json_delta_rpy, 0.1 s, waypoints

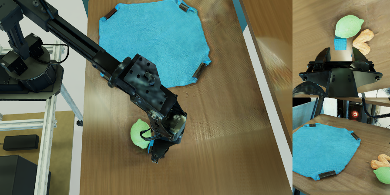R 313 -209 61, 4 -1 -100, 28 96 0, 45. Camera 285 -350 530, 0 45 -89, 100 -1 -1

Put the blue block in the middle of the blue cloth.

{"arm": {"position": {"x": -5.8, "y": -2.8, "z": -12.0}, "rotation": {"roll": 0.9, "pitch": 1.9, "yaw": -0.6}}}
